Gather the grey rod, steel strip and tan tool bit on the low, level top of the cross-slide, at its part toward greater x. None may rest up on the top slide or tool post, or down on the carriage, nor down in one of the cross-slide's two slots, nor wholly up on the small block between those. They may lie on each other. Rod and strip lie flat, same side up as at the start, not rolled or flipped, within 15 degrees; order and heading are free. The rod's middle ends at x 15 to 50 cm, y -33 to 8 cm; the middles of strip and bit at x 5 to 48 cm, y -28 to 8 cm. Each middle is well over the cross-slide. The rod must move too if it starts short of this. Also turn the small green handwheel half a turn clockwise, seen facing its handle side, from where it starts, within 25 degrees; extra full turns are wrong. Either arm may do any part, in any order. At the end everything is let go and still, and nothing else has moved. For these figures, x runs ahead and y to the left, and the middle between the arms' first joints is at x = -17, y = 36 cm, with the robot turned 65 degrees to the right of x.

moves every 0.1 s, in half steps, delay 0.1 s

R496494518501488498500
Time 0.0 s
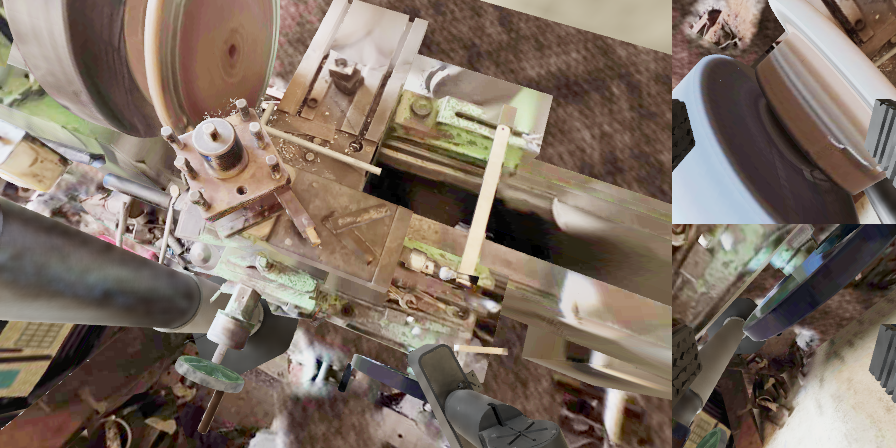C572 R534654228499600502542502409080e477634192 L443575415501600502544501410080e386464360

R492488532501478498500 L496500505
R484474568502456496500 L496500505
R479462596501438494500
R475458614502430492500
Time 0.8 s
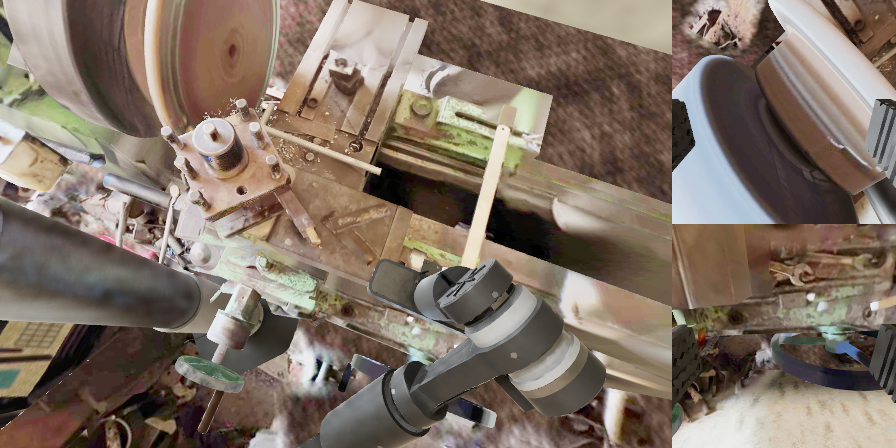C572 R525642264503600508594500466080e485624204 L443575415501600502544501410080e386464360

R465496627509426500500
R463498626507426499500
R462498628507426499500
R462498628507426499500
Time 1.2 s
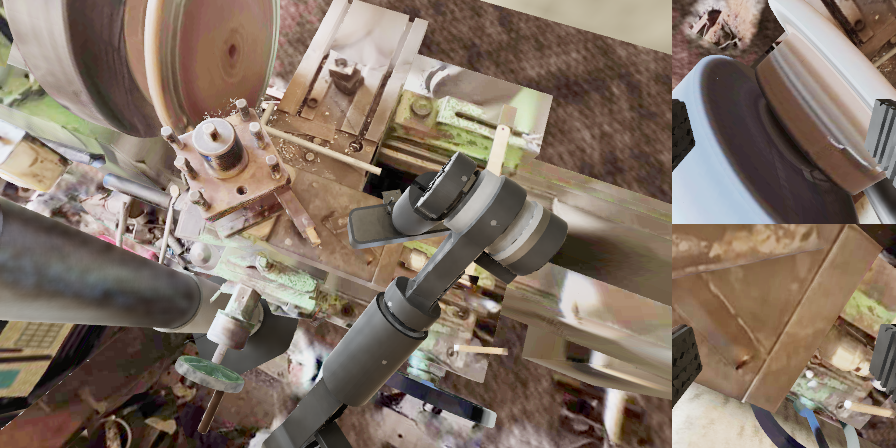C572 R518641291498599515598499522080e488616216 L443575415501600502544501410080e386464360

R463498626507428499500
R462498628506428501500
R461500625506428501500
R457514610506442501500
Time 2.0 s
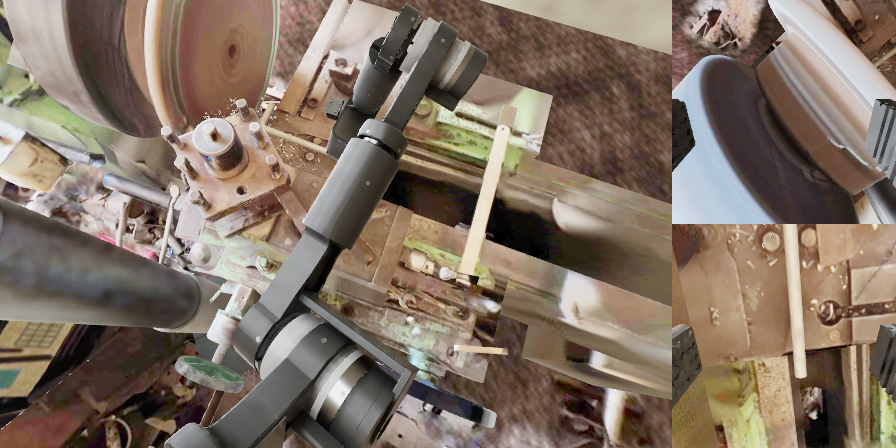C572 R501647338483597517545492589080e484595246 L443575415501600502544501410080e386464360

R470530526499490502500
R487518509e498488508
R496508500e505492498
R504506495
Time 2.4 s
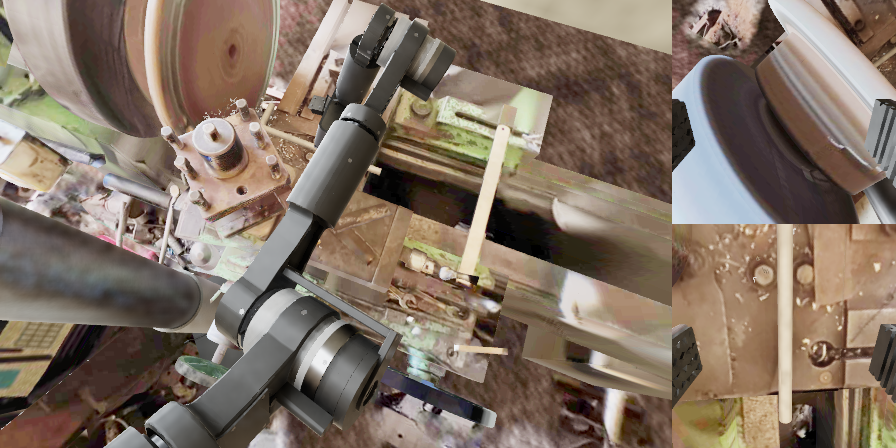C572 R495652343481597516539492592080e480592251 L443575415501600502544501410080e386464360

R503506495
R503506495
R503506495
R502502496
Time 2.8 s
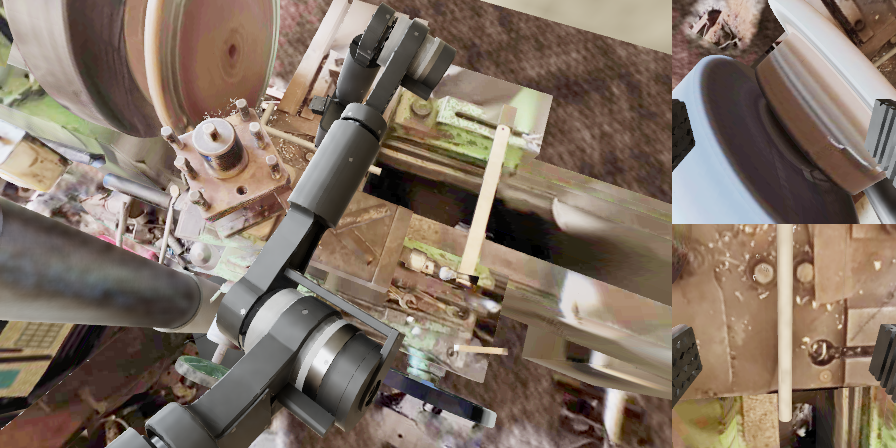C572 R496652343481597516539493592080e481592251 L443575415501600502544501410080e386464360

hold
hold
hold
R494510504500500500473
R489520506500500500473
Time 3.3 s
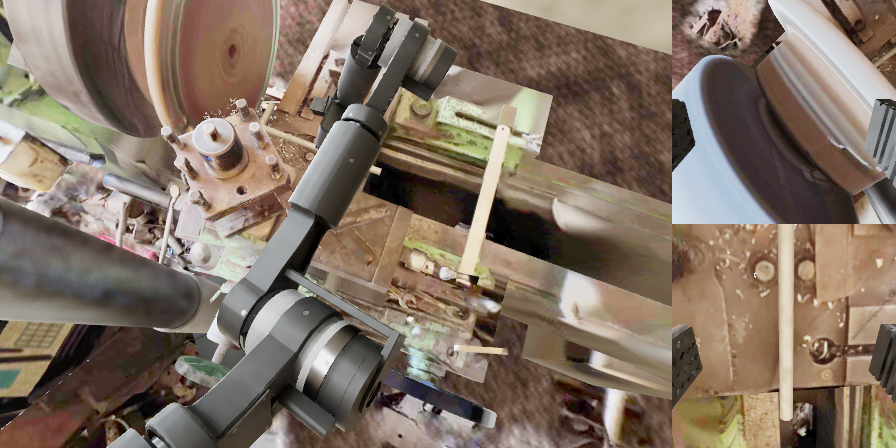C572 R496652343482597516539493592073e481592251 L443575415501600502544501410080e386464360

R475540510500500500487
R465556514
R458566514
R460566514
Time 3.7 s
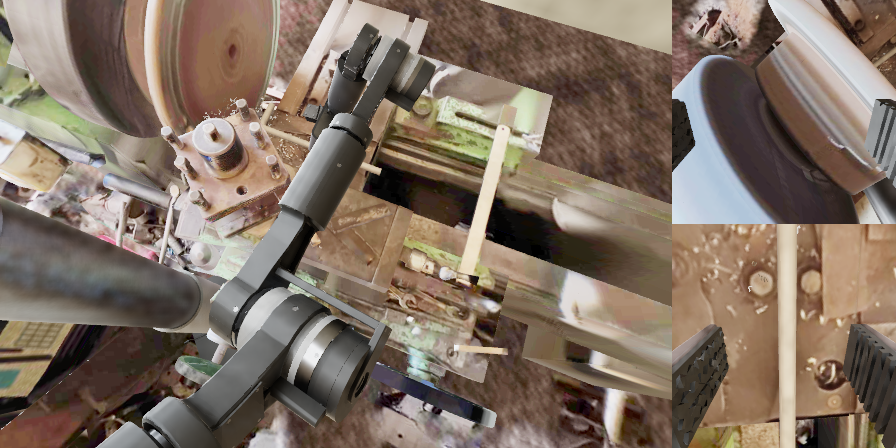C572 R491661345482597516540492591055e478595252 L443575415501600502544501410080e386464360

R466558511e482504509
R474552508
R488538503
R492526503
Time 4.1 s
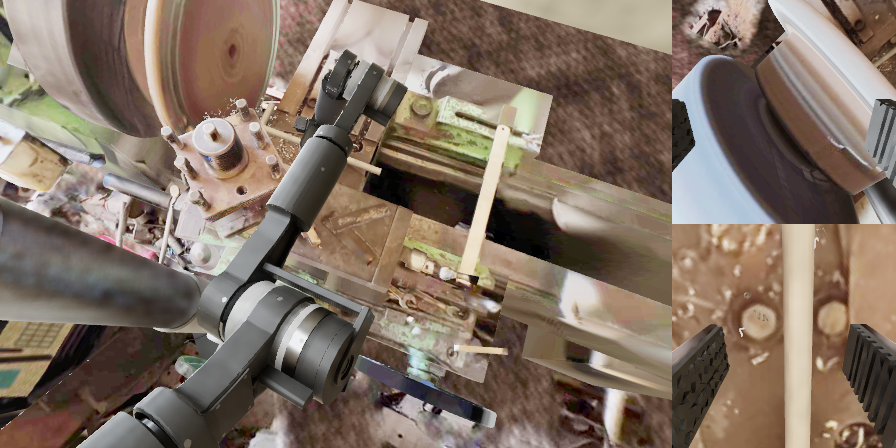C572 R486673347482597516540493591055e474597253 L443575415501600502544501410080e386464360

R497516501499498502460
R498510499499498502460
R499502502500500500462
R500500500500500500480
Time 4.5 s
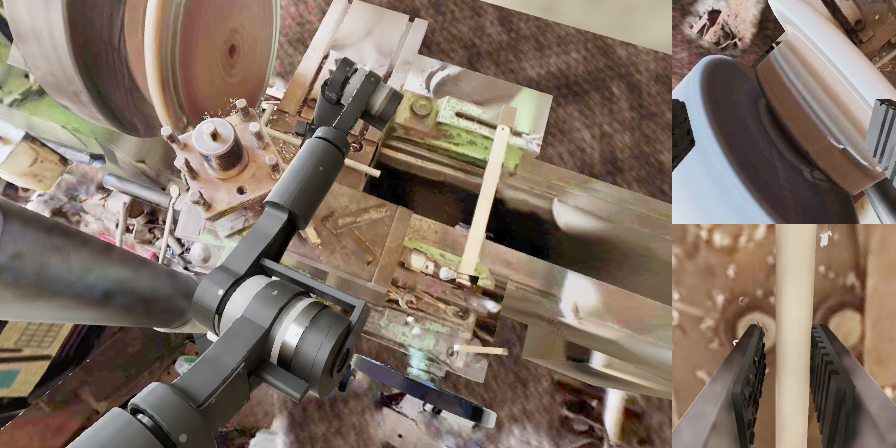C572 R485676347481597515539493592018e473596254 L443575415501600502544501410080e386464360

R500500500500500500486
R500500500500500500486
R499492502503500499486
R501484503
R511474510505498498490
